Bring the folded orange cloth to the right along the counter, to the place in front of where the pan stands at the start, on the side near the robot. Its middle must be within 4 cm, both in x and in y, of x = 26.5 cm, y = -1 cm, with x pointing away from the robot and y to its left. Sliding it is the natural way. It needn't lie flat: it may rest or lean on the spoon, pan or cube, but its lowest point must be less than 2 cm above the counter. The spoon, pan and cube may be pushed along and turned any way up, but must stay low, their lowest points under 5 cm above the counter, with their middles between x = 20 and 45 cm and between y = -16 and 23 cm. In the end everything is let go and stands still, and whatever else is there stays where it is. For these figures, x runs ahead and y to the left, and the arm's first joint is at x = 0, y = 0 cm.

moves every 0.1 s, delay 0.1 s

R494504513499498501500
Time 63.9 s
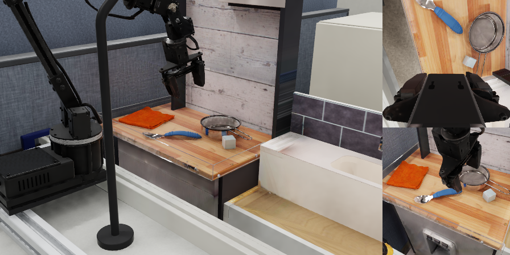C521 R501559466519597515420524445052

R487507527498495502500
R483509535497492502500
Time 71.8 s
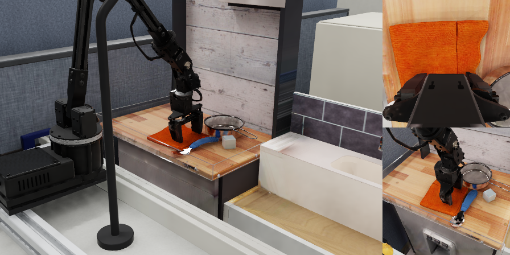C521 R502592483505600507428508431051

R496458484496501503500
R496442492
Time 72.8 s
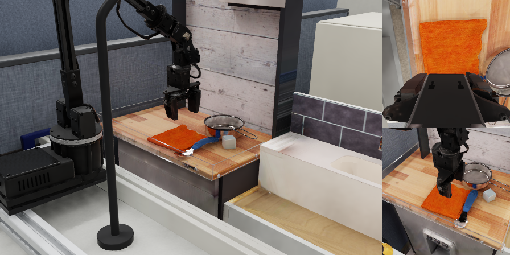C521 R499576478501600503427503431051

R500499497
R500500497
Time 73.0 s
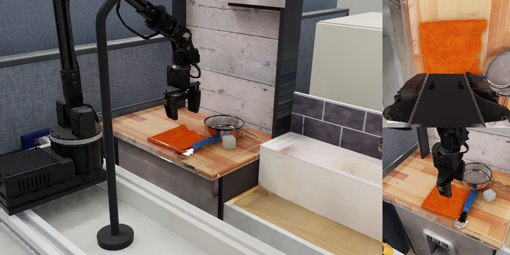C521 R499576478501600503427503431051

R500500496
R500499496
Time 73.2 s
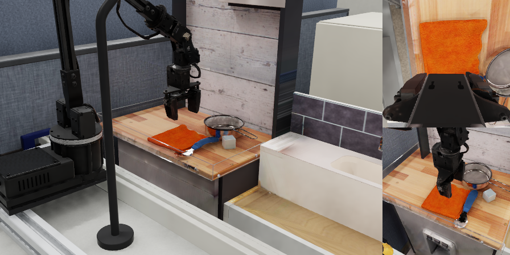C521 R499576478501600503427503431051

R500499497
R500500497
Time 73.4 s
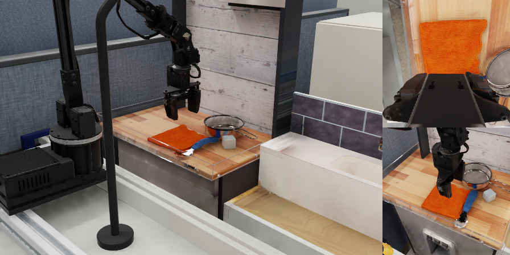C521 R499576478501600503427503431051

R500500497
R500499496
R500499496
R500500496
R500500497
R500500497
R500500497
R500500496
R500500496
R500499497
R500499497
R500500497
R500500496
R500500496
R500499497
R500499497
R500499497
R500500496
R500500496
R500500496
R500500497
done
